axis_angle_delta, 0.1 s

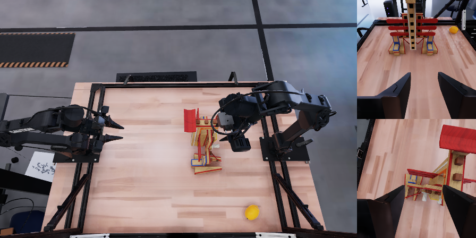R -40 -133 345, -6 46 -89, 99 16 1, 49. L -3 241 253, -2 -88 -48, -100 1 1, 37. Camera -301 15 1024, 42 0 -91, -1 -100 0

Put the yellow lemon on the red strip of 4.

right position: -1.3 -0.3 0.6; rotation: 0.45 0.10 0.89 2.2; gripper: 4.9
left position: 0.0 -0.3 -0.4; rotation: 0.99 -0.04 -0.11 1.4; gripper: 3.7
